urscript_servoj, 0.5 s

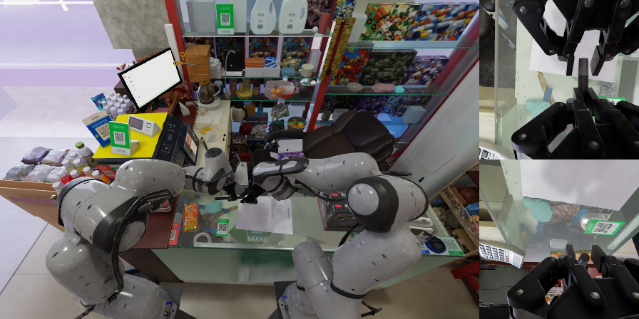R joints 106 -26 -92 -149 31 156 -108, 432 -87 114, 1 63 -78, -100 1 0, 33. L joints -15 8 -22 -132 -12 146 -118, 432 -43 128, 0 -21 -98, -100 0 0, 14. Camera -127 -58 1044, 66 -2 -75, -4 -100 -1
servoj([1.8511, -0.4490, -1.6129, -2.5989, 0.5442, 2.7192, -1.8820]) # right
rq_move(162) # right
servoj([-0.2577, 0.1421, -0.3757, -2.3096, -0.2100, 2.5551, -2.0554]) # left
rq_move(216) # left

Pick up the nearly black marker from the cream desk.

servoj([1.8488, -0.4628, -1.6125, -2.5968, 0.5432, 2.7147, -1.8830]) # right
rq_move(255) # right
rq_move(170) # left
